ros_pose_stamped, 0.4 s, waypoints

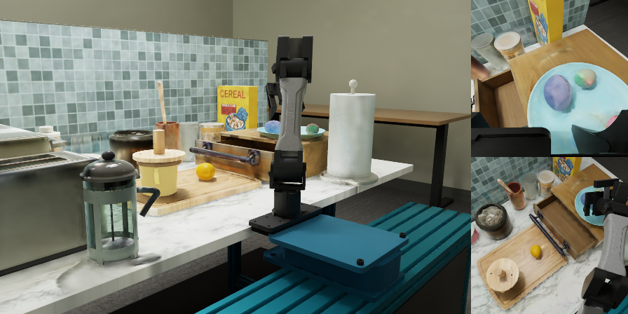R 349 -411 190, 71 -27 -65, -43 -90 -9, 73. Camera -583 774 347, 68 -70 -19, -72 -70 0
pose: {position: {x: 0.3488, y: -0.4113, z: 0.1901}, orientation: {x: 0.881, y: -0.222, z: 0.415, w: 0.051}}
gripper: {position: 0.0729}

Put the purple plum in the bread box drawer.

pose: {position: {x: 0.3614, y: -0.4392, z: 0.1901}, orientation: {x: 0.868, y: -0.232, z: 0.433, w: 0.072}}
gripper: {position: 0.0730}
